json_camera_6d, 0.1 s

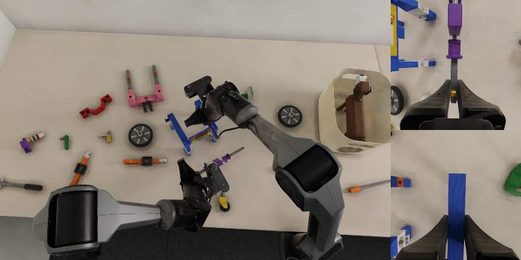R 34 -43 868, -13 15 98, 87 -45 19, 18. L -4 136 821, -1 -20 98, 43 88 19, 8. Camera 878, 0 -37 -93
{"right": {"position": [0.034, -0.043, 0.868], "rotation": [-0.474, -0.877, 0.074, 0.871, -0.455, 0.188], "gripper": 0.018}, "left": {"position": [-0.004, 0.136, 0.821], "rotation": [0.901, -0.428, -0.076, 0.434, 0.881, 0.186], "gripper": 0.008}}

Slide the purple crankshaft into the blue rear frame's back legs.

{"right": {"position": [0.035, -0.039, 0.875], "rotation": [-0.477, -0.876, 0.078, 0.870, -0.457, 0.188], "gripper": 0.000}, "left": {"position": [-0.004, 0.136, 0.821], "rotation": [0.901, -0.428, -0.075, 0.434, 0.881, 0.187], "gripper": 0.000}}
